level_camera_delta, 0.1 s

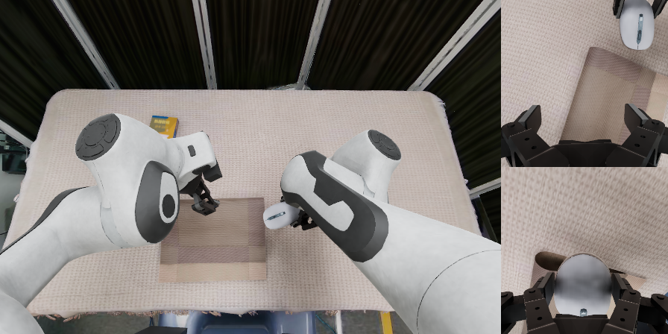R 122 722 172, -35 93 -13, 35 0 -94, 58. L -82 625 207, 32 94 11, 35 0 -94, 85. Camera 842, 2 93 38, 100 -2 0

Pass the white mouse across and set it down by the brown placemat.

R524540473500500500460 L462482488500500500500
